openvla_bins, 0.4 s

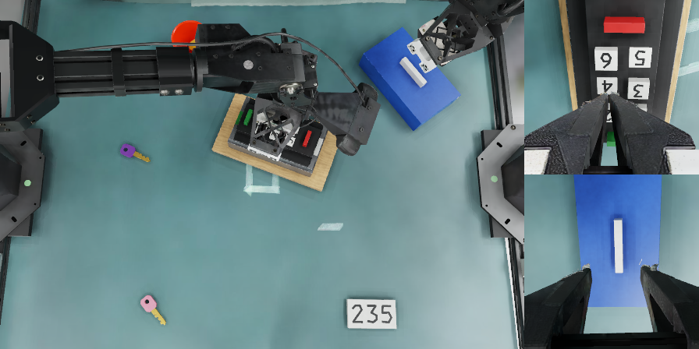R 255 -190 683, -17 5 98, 81 -56 17, 34. L 27 -86 707, 0 15 99, -37 92 -14, 0. Camera 769, -1 -21 -98

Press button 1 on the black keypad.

128 128 128 128 128 128 134 116 132 129 122 112 130 0
